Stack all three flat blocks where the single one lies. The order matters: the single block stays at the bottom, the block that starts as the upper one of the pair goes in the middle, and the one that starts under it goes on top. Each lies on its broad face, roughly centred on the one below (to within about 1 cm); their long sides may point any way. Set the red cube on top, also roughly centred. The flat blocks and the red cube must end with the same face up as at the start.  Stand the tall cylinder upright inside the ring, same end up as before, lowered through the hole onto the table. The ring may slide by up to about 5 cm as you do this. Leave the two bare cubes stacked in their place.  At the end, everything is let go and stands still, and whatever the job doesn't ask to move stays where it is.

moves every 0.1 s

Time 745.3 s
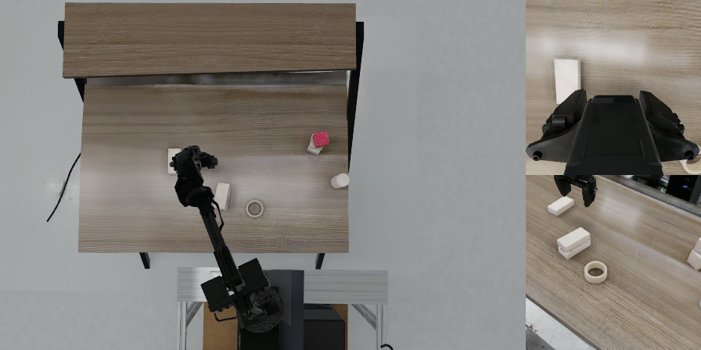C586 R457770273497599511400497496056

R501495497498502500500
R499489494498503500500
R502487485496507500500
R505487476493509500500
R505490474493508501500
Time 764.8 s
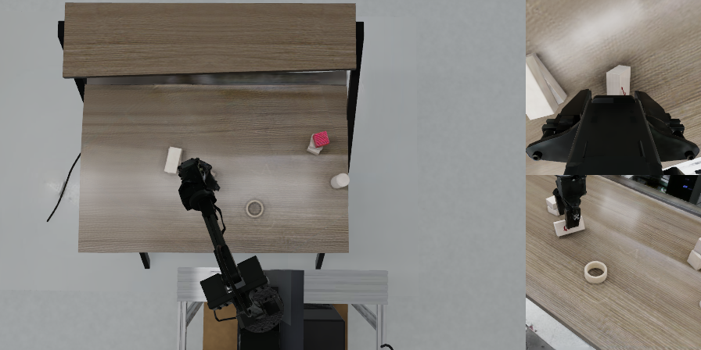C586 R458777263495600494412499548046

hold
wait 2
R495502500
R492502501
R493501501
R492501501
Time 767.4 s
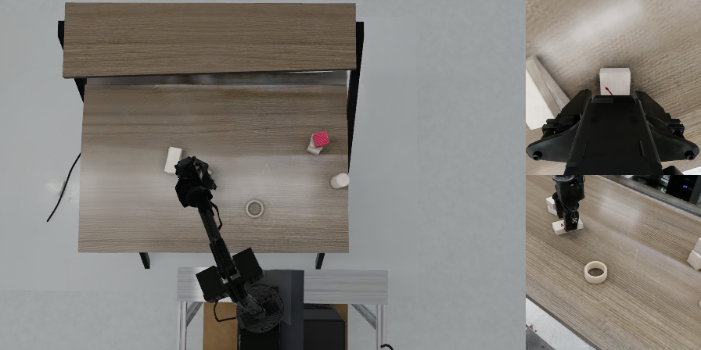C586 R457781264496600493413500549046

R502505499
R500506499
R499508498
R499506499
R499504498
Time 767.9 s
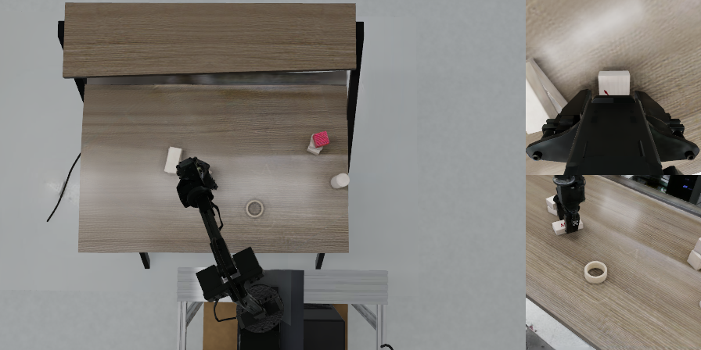C586 R457782264495600494413499549046

R500503498
R500503499
R500502500
R500502499
R501502499
R501502499
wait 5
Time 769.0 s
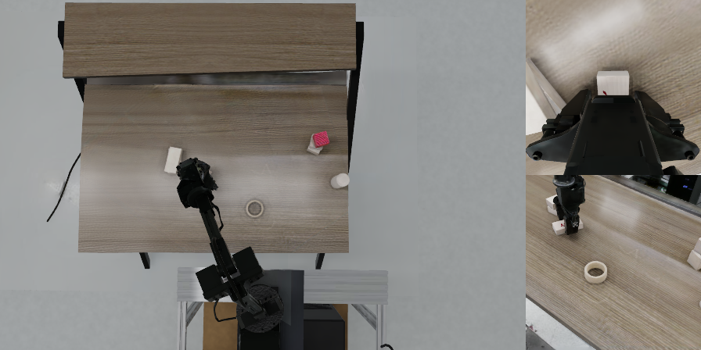C586 R457783264495600494413499549046

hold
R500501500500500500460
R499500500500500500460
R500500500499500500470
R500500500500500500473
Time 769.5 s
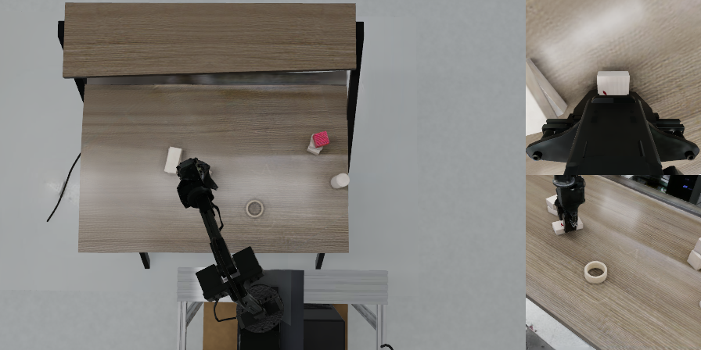C586 R457783264495600494413499549028

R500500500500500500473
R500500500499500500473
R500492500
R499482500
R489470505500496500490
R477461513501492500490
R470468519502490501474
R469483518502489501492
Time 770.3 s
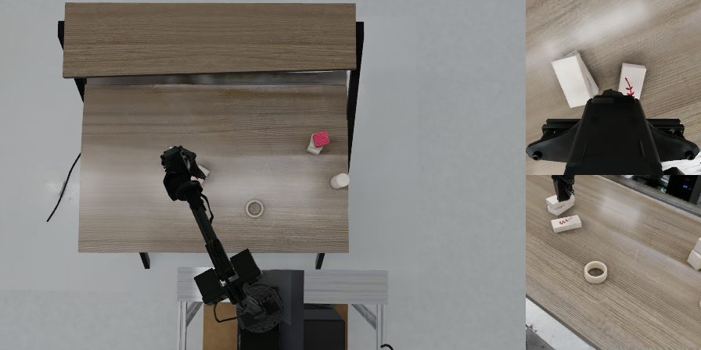C586 R450770269495600494409498542000

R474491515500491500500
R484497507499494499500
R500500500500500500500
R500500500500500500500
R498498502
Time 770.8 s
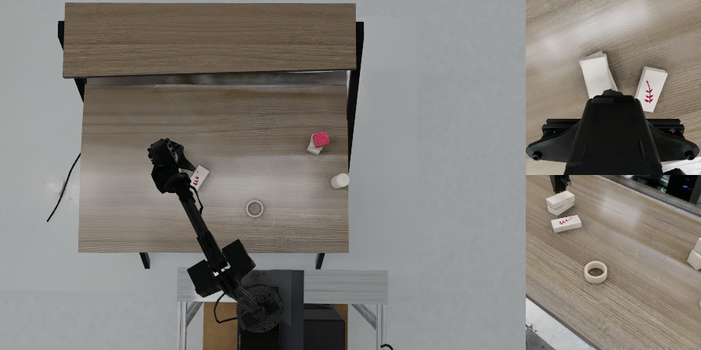C586 R445770272496600493407499537000

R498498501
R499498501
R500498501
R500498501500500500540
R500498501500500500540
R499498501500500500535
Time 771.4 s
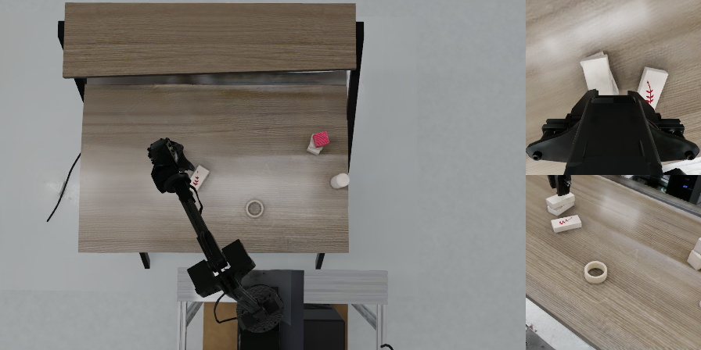C586 R445770272496600494407498537037

R499498501500500500515
hold
hold
hold
hold
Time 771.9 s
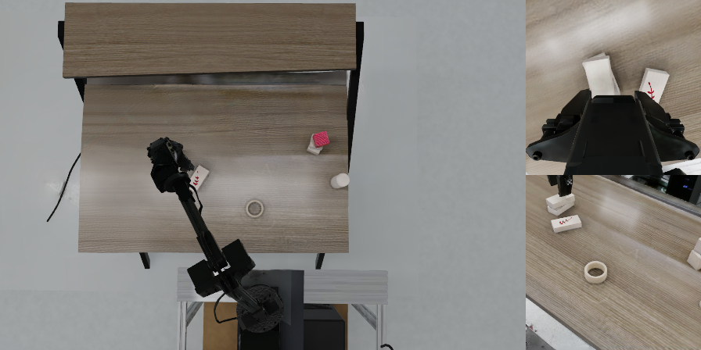C586 R445769273495600494407498537046

R508497497500503500500
R515495494500506500500
R522505488500508499500
R525511486501510500500
R524514487501509500500
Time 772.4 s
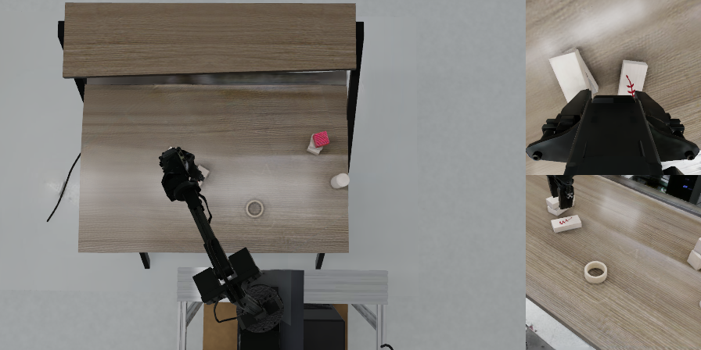C586 R451773267496600492411500545046

R517514492501507500500
R511514496501505500500
R508514498501504499500
R506512498500503499500
R505509499
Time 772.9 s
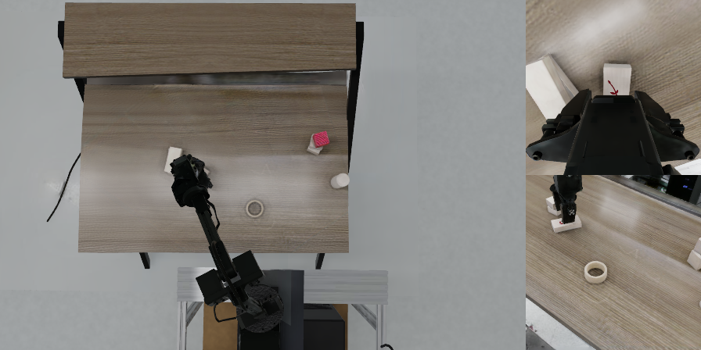C586 R455778265495600494414499551046

R504508500
R502509500
R501509500
R501509499
R500508498
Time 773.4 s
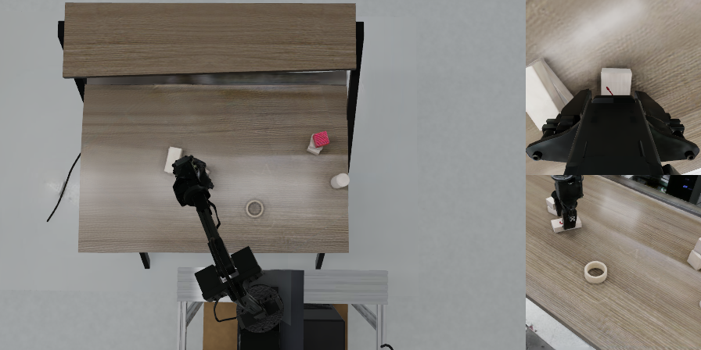C586 R455781265495600494414499552046

R500505499
R500503499
hold
hold
R502502500
R502504500
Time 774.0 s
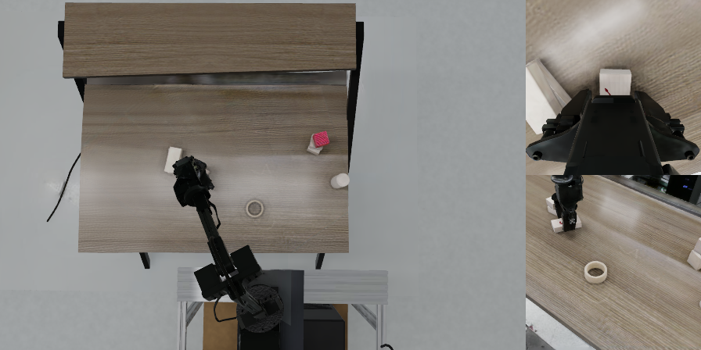C586 R455782264495600494415499552046

R502505499
R502506499
R502506499
R502505499
R501505500
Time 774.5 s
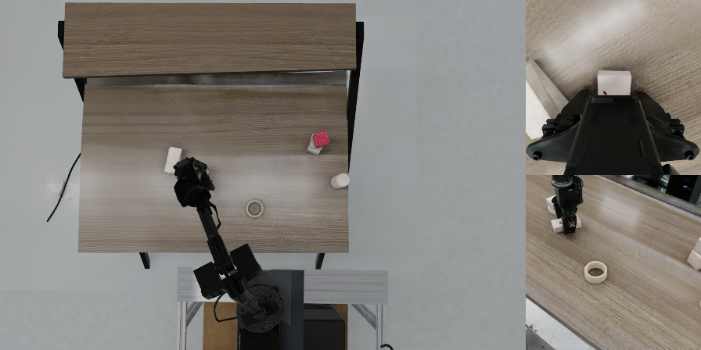C586 R455784264495600494415499552046

R500500500
R500500500
hold
hold
R500500500500500500460
R501499500500500500460
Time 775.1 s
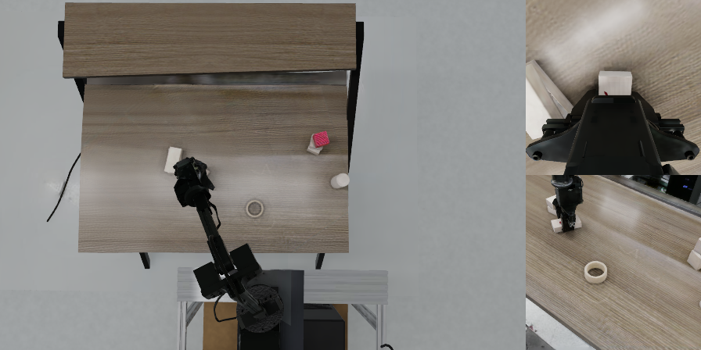C586 R455784264495600494415498552031

R501499500500500500470
R500499499500500500473
R500499500500500500473
R500500499500500500473
R501499500
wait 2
R501492499
R501485500
R500484501500492500490
R499483501501484500490
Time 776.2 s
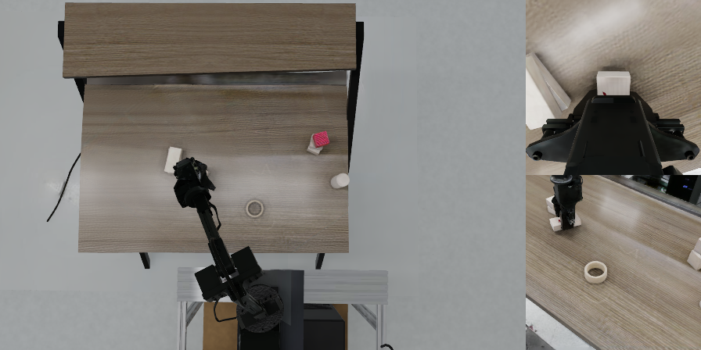C586 R455782263496600492413500549028

R496484502501482500490
R494485501501481501490
R494488502501481501490
R496489502501482500490
R495489502501481500490
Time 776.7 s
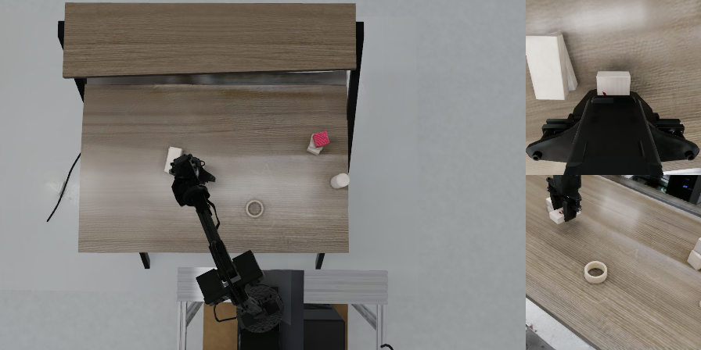C586 R455777264498600491401499515028

R494490502501480501490
R494491502501480501490
R495492502500480500490
R494492502500480500490
R494493502501481500490
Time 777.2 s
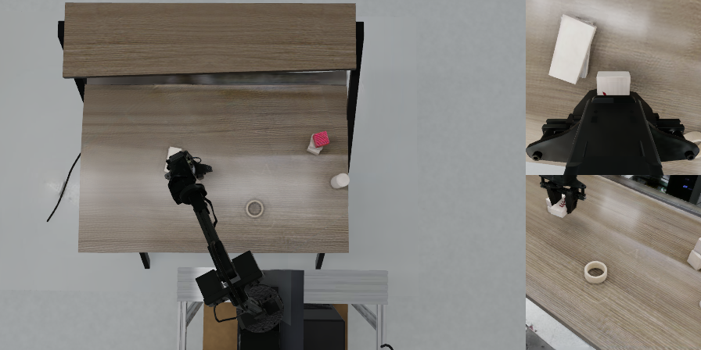C586 R454774265500600491402498483028

R494495502501481500490
R494494502500481501490
R495495502500480500490
R495496502500480500490
R494496501500481500490
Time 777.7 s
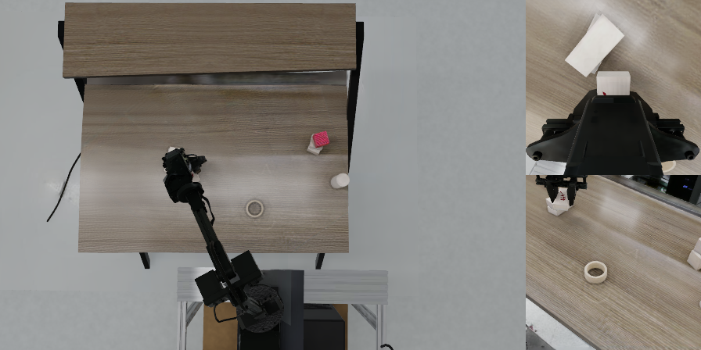C586 R453771266502600492414498450028

R494497501500481500490
R494498502500480500490
R494497502500481500490
R494497501500481500490
R494497502500480500490
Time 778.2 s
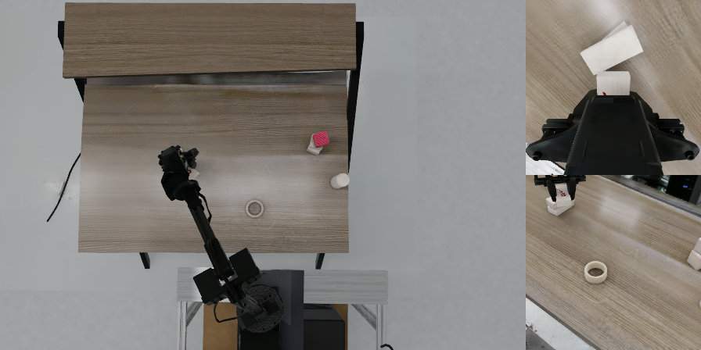C586 R452770267504600494439497421028

R494498502500480500490
R494499502500481500490
R494498501500481499490
R494498501500480499490
R494499501499480500490
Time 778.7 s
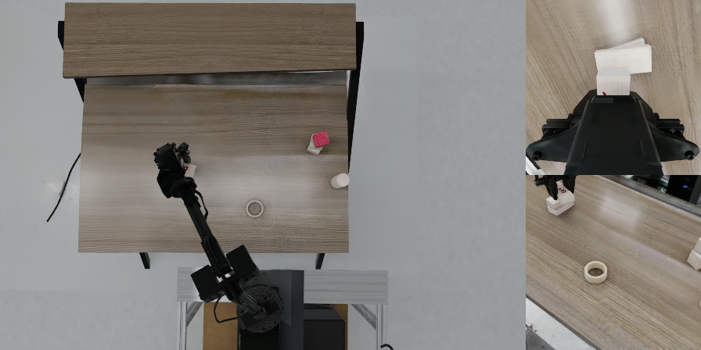C586 R450770268506600495466497406029

R495499502500481500490
R495499502500481500490
R494498501500480500490
R494499502500480500490
R494499501500481500490
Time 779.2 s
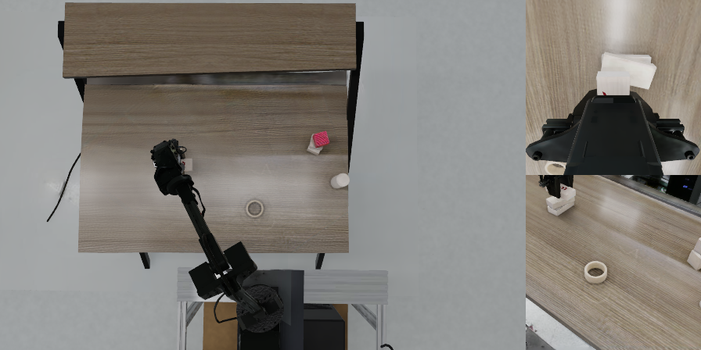C586 R450770270507600497501497400029

R494499501500481499490
R494499501500480499490
R494500502500480500490
R495500502500481500490
R495500502500481500490
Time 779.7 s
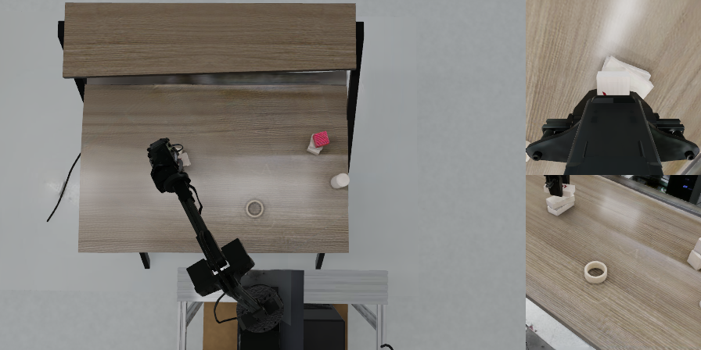C586 R448770272507600500535497406029

R495500501500480500490
R495500501500480499490
R495500501500481499490
R494501501500481500490
R495501501500480500490
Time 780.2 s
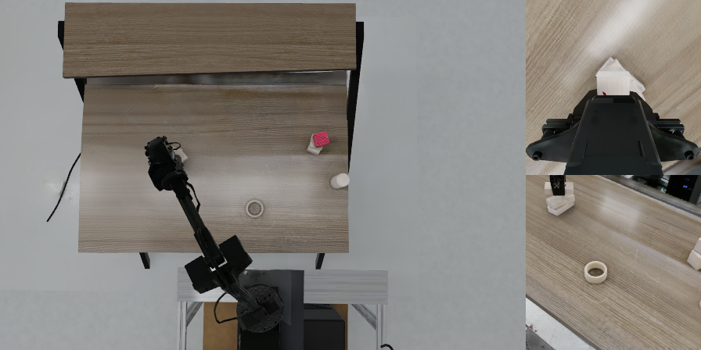C586 R447771274506600502568498426029

R495501501500480500490
R495501501500481500490
R495501501500481500490
R495501501500480500490
R495501501501480500490
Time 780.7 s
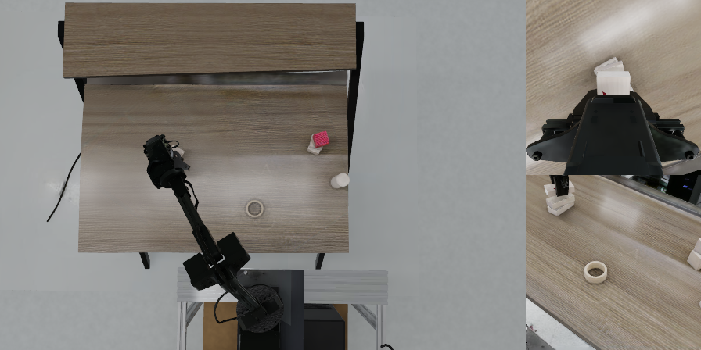C586 R446772275505600504589498455029

R495502500500481500490
R495503500500483500490
R496503501501484500490
R498504501501490500490
R499505500
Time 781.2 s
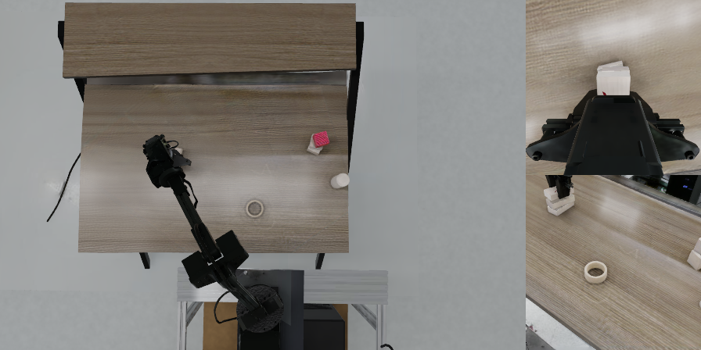C586 R445774276504600504597497476029

R500507501
R500507502
R501506501
R501504500
hold
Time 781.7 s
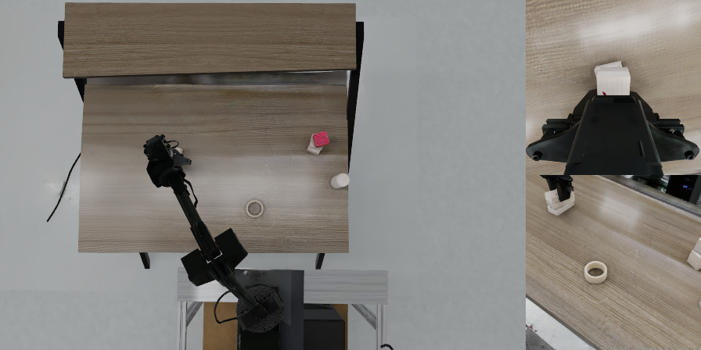C586 R445776276504600505597498477029

hold
hold
R499501500500499500529
R500500500500500500529
R500500500500500500523
R500500500500500500505
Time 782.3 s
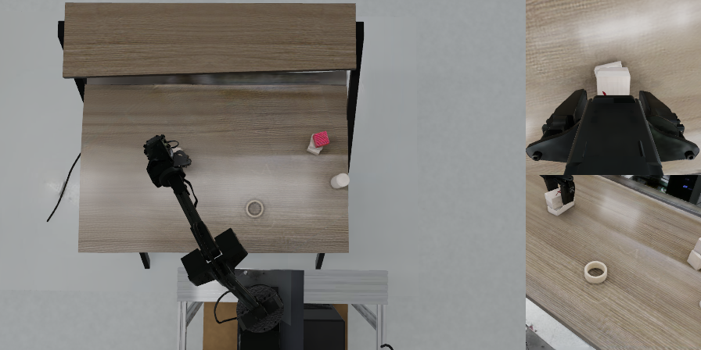C586 R445776276504600505597498478055

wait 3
R500490500
R500480500
R511473503501507501500
R522468506501515501500
R530471507501517501500
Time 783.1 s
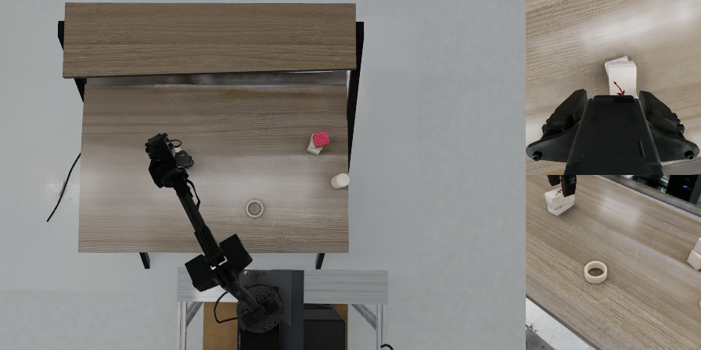C586 R449769276504600504595497469055

R537477508501517500500
R533482505501515500500
R533485503500514500500
R536486503499515500500
R537487504500515500500
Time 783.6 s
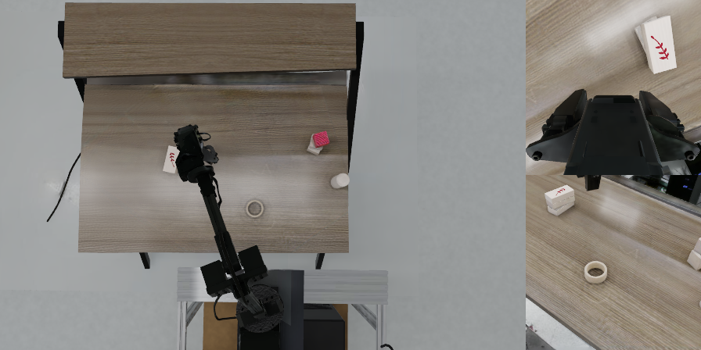C586 R463762279505600504586498449055

R538488504500515500500
R539488503500515500500
R538489502500515500500
R539489502499515501500
R539490503499516501500
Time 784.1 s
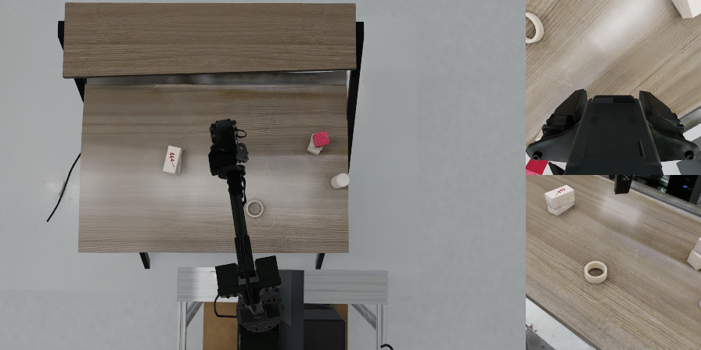C586 R482757280507600502571497429055

R539490503500516500500
R539490503500515500500
R539490504501516501500
R538491503501516501500
R539492502500516501500
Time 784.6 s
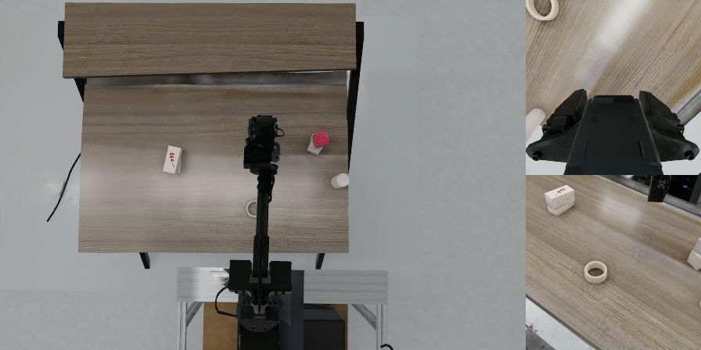C586 R498755281507600501554497416055

R538493503500516501500
R535494503500515500500
R532497502500515500500
R529499502499514501500
R525498501499512501500
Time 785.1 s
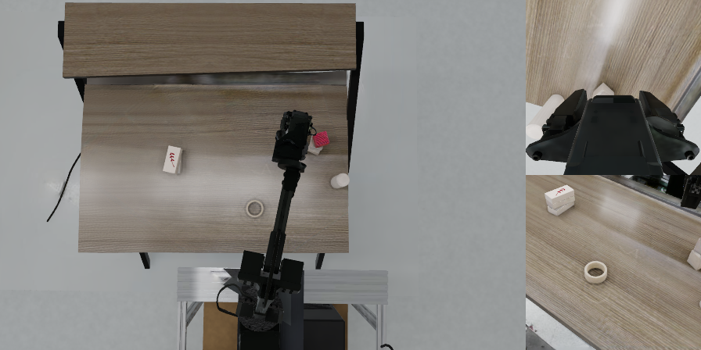C586 R514752282508600501533498406055

R518499501500509501500
R514500500500508501500
R512501500500509501500
R511501500499508501500
R510500501500506501500
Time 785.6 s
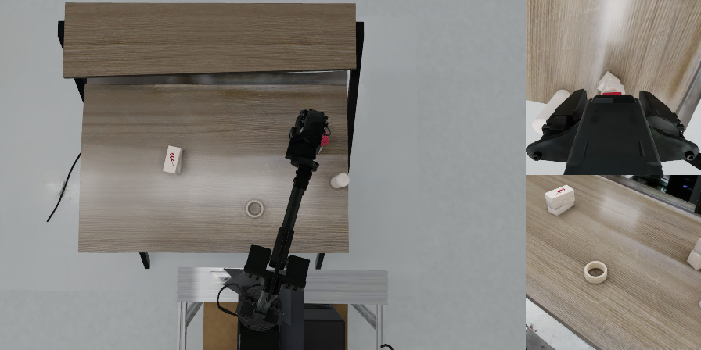C586 R520753282507600499520498402055

R504502501500505501500
R500504501500504500500
R498505501
R497506500499502501500
R498504501
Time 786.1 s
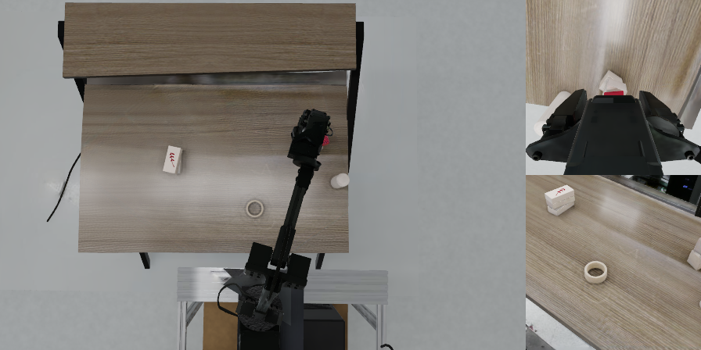C586 R521754282507600498515497401055

R499502500
hold
hold
hold
hold
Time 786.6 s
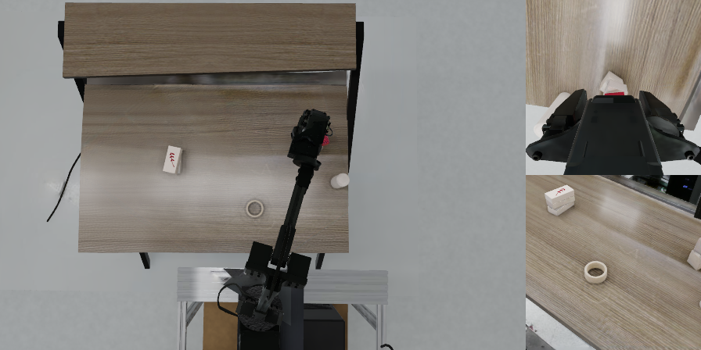C586 R521755282507600497514496401055

R510504501
R522507502
R524513503501500500500
R522516502
R516512502
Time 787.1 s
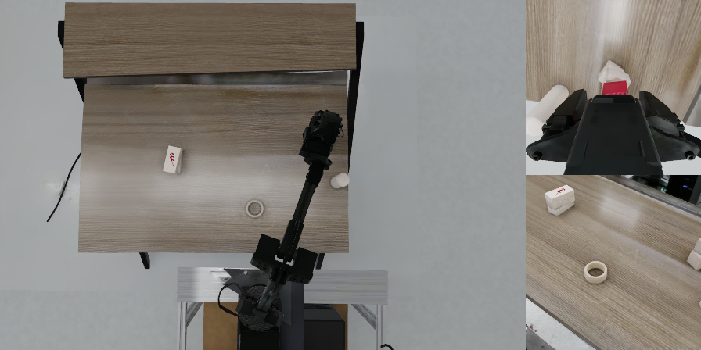C586 R528760283507600498514497401055

R508512501
R504511501
R502509500
R501508499
R501506499
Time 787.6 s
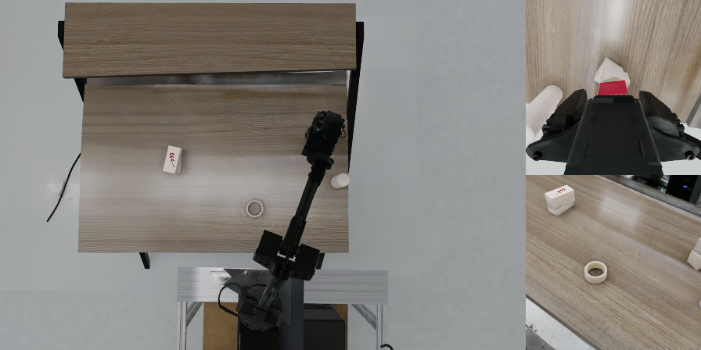C586 R529764284507600499514498401055

R500506500
R499506501
R497507501
R497505501
R499503500
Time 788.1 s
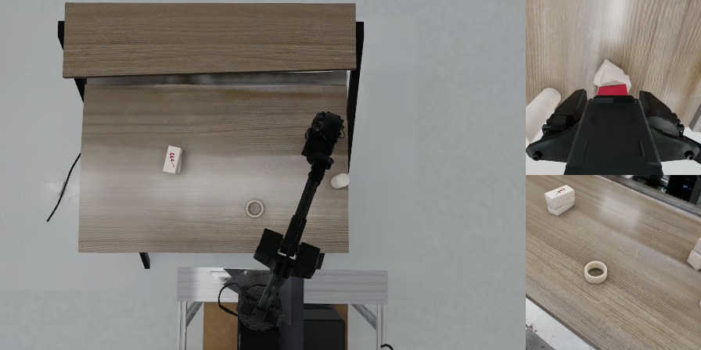C586 R530767284507600499514498401055

hold
hold
hold
hold
R500500500500500500460
R500500500500500500460
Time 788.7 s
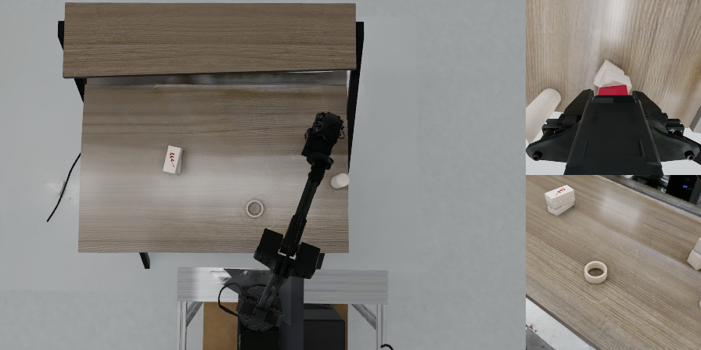C586 R529767284507600499513498401041

R500500500500500500460
R500500501500500500473
R500500501500500500473
R500499501500500500473
R499491500500501500490
R498482500500502500490
R484483499501506500490
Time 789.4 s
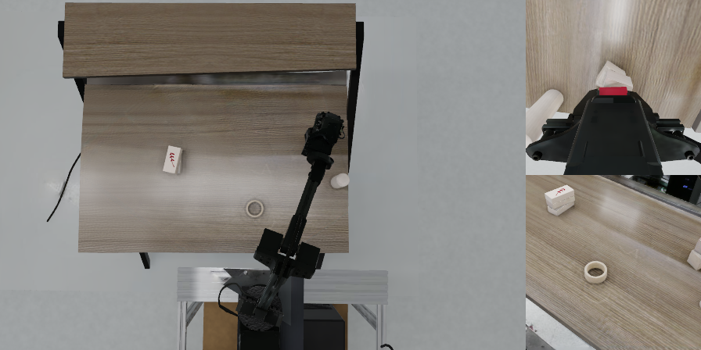C586 R529766283506600497509497400028

R471486499501509500490
R461485498501508500490
R471491499
R472493498500502499490
R468495496500507499490
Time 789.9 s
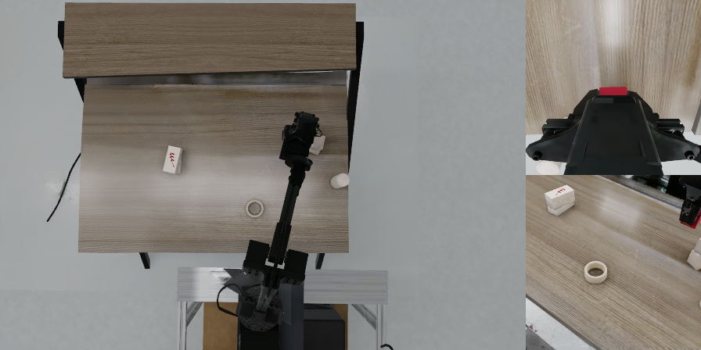C586 R515762282506600497493497400028

R462495495500506500490
R470494497500502500490
R471496497501502499490
R467497496501506499490
R461497496501505499490
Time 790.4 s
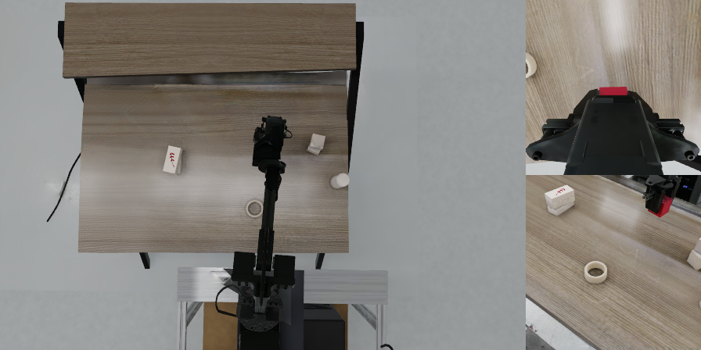C586 R501762280505600494482495402028

R471496497501502499490
R472497497501502499490
R468498496501506499490
R462499495501505499490
R471497497
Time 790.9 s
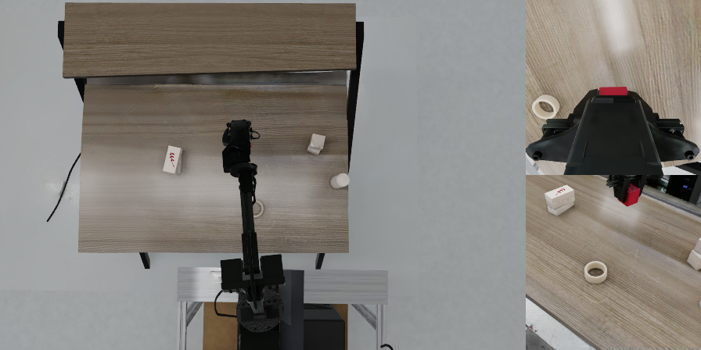C586 R484762278505600494471495405028

R471498497501501500490
R468499496501506500490
R462499495501506499490
R471499497
R472500497501502499490
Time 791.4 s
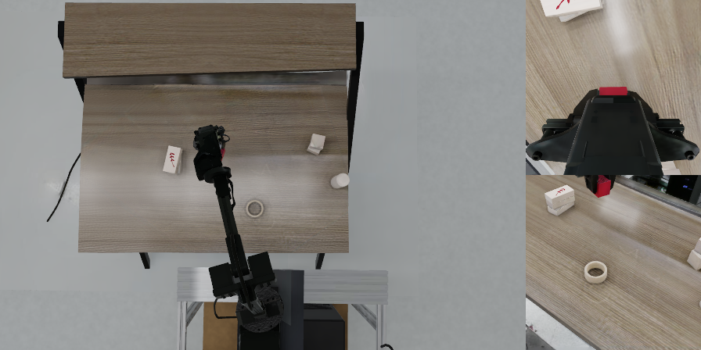C586 R470762276505600493460496408028

R467501497501506499490
R461503496500505499490
R471501497501502500490
R472503496501502499490
R469503496501507499490
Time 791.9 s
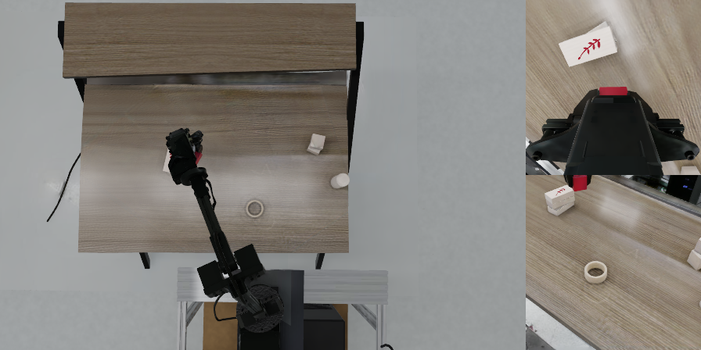C586 R457763274505600493449496414028

R467504497501505500490
R473503496500502500490
R480505498501503499490
R485507499501505499490
R487508499501504499490
